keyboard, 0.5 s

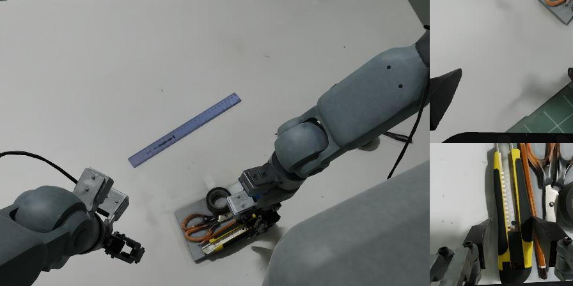R 62 1085 379, -30 94 -16, -45 0 89, 43. L -180 950 306, 12 97 23, 89 0 -45, 101. Camera 1124, 0 88 47, 100 0 0

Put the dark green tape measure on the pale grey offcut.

R> r22 w1 x1
